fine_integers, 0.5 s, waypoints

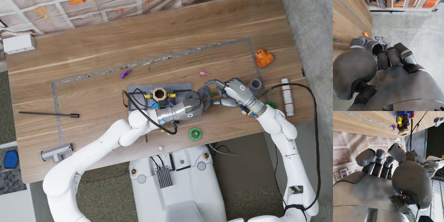R 511 -202 265, 27 82 -50, -91 5 -40, 54, tips -56 -127 241, -53 -194 240, -11 -127 172, 11 -127 167, 23 -134 139. L 513 -164 279, 81 -47 -36, -26 -83 49, 37, tips -74 141 220, -75 192 222, -32 148 127, -13 151 125, 2 166 111. Camera 290 20 1384, 16 -3 -99, -21 -98 0
51122,-20196,26525,-16246,13739,4659,5362,-5630,-12712,24082,-5339,-19391,24049,-1075,-12721,17246,1071,-12661,16669,2283,-13390,13941,51329,-16360,27944,21965,313,12992,3679,-7420,14139,22001,-7472,19187,22191,-3200,14792,12739,-1306,15068,12540,193,16577,11126

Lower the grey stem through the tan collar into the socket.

50330,-22800,27909,-16246,13776,4638,5612,-5618,-12734,24081,-5325,-19361,24048,-1075,-12721,17246,1071,-12661,16669,2283,-13390,13941,51316,-16367,27947,21964,314,12996,0,-7422,14137,22001,-7473,19189,22191,-3200,14792,12738,-1308,15074,12531,192,16578,11125
